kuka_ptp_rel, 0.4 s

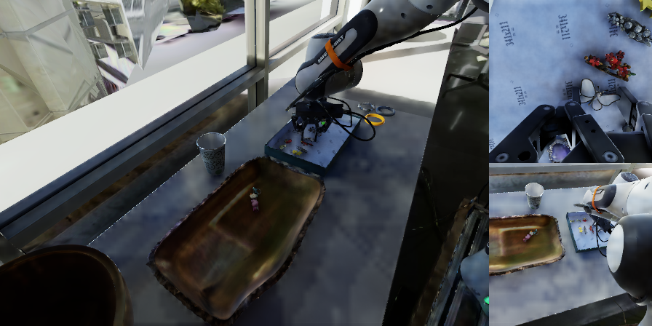R joints 4 27 -17 -116 12 143 35, 587 -135 14, 1 -1 -100, 83 56 0, 43. Camera 203 568 574, 54 -53 -66, -72 -69 -4

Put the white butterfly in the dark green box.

PTP_REL {A1 -0.75, A2 -0.10, A3 0.59, A4 -0.03, A5 0.20, A6 0.00, A7 -0.76}
GRIP(57.6)
